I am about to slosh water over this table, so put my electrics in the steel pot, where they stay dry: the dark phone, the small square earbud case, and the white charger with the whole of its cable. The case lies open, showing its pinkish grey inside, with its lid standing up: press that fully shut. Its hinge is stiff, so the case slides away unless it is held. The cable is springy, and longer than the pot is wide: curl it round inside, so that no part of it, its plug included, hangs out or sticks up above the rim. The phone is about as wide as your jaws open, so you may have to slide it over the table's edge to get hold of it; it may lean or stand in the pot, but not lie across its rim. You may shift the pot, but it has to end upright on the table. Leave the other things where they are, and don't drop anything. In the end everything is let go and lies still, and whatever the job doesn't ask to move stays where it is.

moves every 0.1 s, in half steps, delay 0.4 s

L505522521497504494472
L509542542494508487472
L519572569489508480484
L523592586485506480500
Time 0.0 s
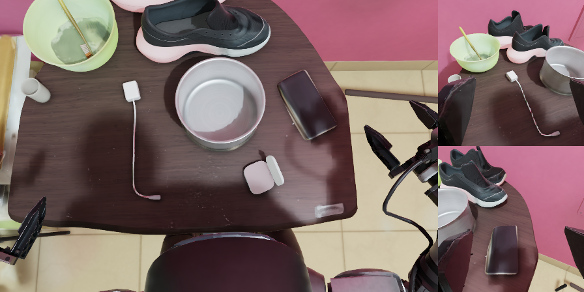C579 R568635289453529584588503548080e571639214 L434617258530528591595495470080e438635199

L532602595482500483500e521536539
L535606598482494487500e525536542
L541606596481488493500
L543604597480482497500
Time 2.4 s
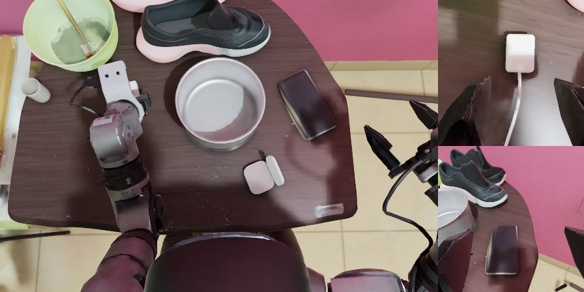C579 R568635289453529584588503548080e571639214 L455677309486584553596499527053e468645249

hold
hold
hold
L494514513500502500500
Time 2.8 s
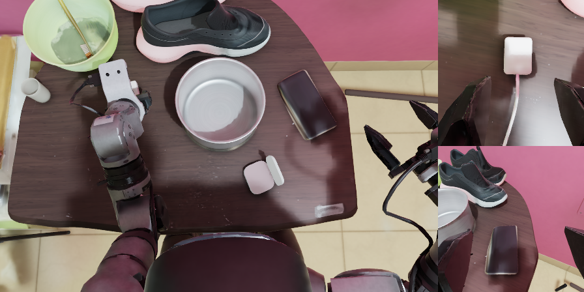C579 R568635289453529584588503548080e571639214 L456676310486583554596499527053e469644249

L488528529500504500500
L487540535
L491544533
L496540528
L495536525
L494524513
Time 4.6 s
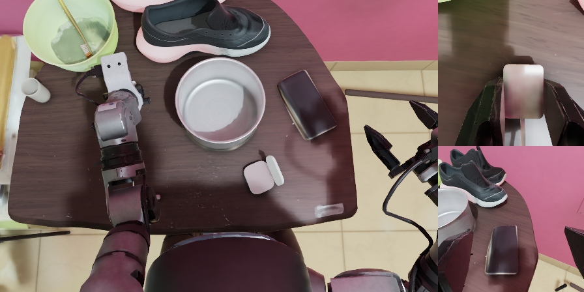C579 R568635289453529584588503548080e571639214 L452686318486583554597500524030e465641252

L500474498512500504490
L500448498524500505490
L500406500541500510490
L500380502551500513490
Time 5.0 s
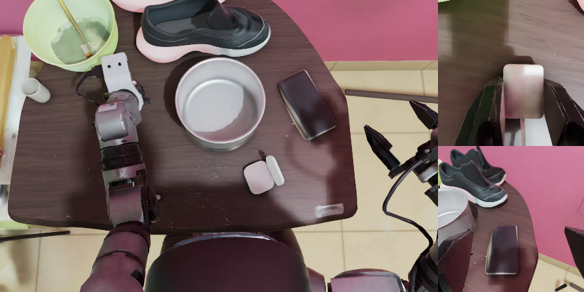C579 R568635289453529584588503548080e571639214 L453686318486583554597500524030e466642252

L506364503555502511490
L506358503555504511490
L510352503553508509490
L514346504552512507490
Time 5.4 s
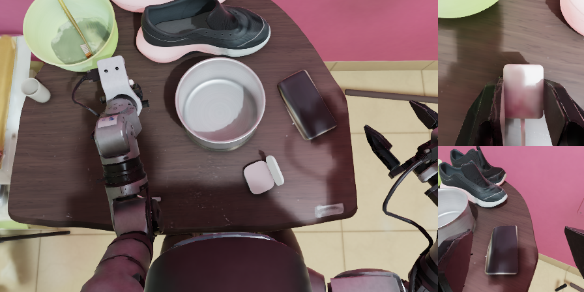C579 R568635289453529584588503548080e571639214 L452677316484574565597500525030e467646247

L516344504550516507490
L516342504550516507490
L518346502548516506490
L516350502548514504490
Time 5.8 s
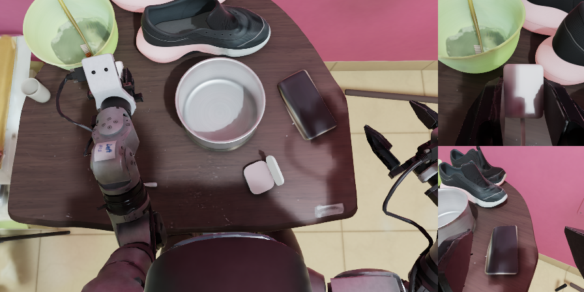C579 R568635289453529584588503548080e571639214 L453653317481548586597499523030e467648243

L520360501544516504490
L526370500542516504490
L551392497536522503490
L573414496530526500490
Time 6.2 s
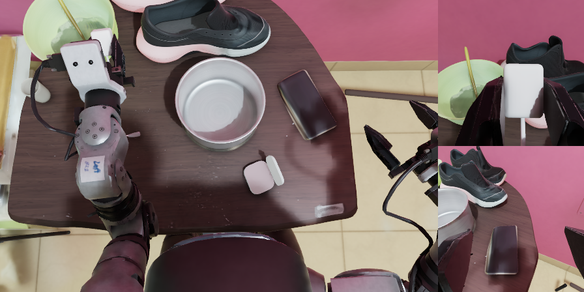C579 R568635289453529584588503548080e571639214 L456625319488519598599498512030e464645247

L604446494520534499490
L630466493516540498490
L644482491512544500490
L650484492512544500490
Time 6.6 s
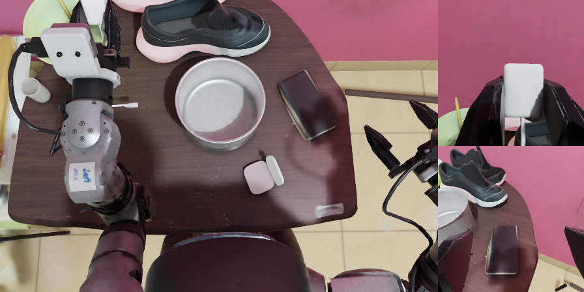C579 R568635289453529584588503548080e571639214 L462603319499494600600498501030e464640253

L640492493508540499490
L628494493506536499490
L596496495506528499490
L571498497504520501490
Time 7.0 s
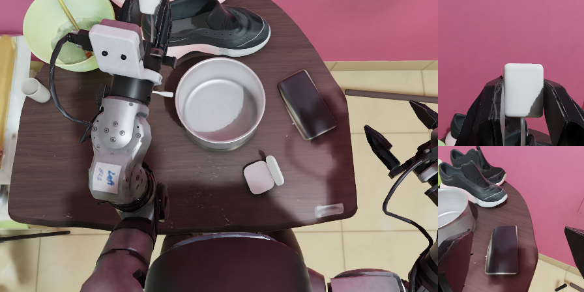C579 R568635289453529584588503548080e571639214 L484597318522484596597497477030e471640255

L538498499502512500490
L516500502
L506498503
L502500502
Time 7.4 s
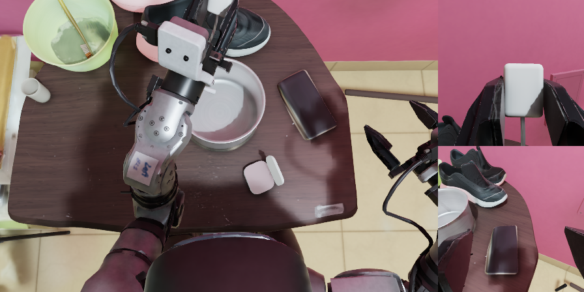C579 R568635289453529584588503548080e571639214 L504596316541480589591499458030e476640254

L502500502
hold
hold
hold
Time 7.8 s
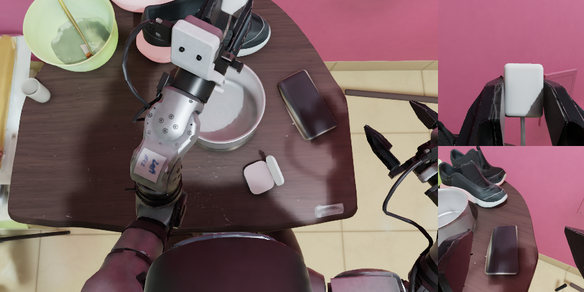C579 R568635289453529584588503548080e571639214 L507595316544480587589500455030e477639254

hold
hold
L497528495498498500490
L491558491496498501490
